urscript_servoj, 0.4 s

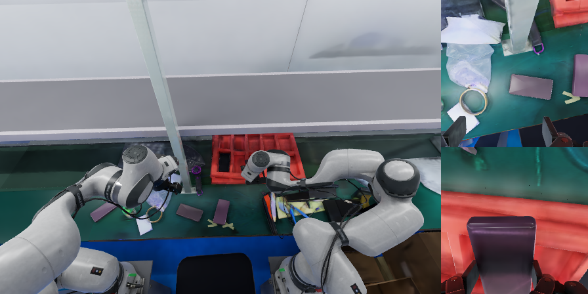R joints -68 67 80 -142 -112 118 -102, 516 -252 86, 43 -4 -90, -5 100 -7, 65. L joints -12 -41 -28 -159 -18 128 -12, 296 165 278, 16 -3 -99, -22 -98 0, 89. Camera -126 -64 1104, 62 -1 -78, -3 -100 -1
servoj([-1.1875, 1.1700, 1.3915, -2.4724, -1.9515, 2.0531, -1.7740]) # right
rq_move(70) # right
servoj([-0.2024, -0.7223, -0.4890, -2.7736, -0.3223, 2.2391, -0.2101]) # left
rq_move(2) # left

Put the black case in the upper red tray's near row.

servoj([-1.1376, 1.2511, 1.3206, -2.2593, -1.9389, 2.0974, -1.7884]) # right
rq_move(184) # right
servoj([-0.1158, -0.2024, -0.7890, -2.5395, -0.2068, 2.4337, -0.4988]) # left
rq_move(0) # left
